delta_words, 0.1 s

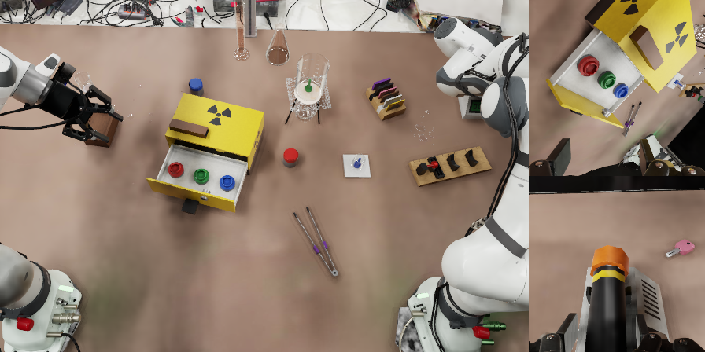R 774 1099 872, 72 70 -3, -4 0 -100, 56. L -362 912 575, 75 64 -15, 61 -59 53, 65. Camera 1184, 2 90 44, 100 -2 0

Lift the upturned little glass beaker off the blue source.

R left 7 up 21 near 2 tipaway 0 L right 0 close 1
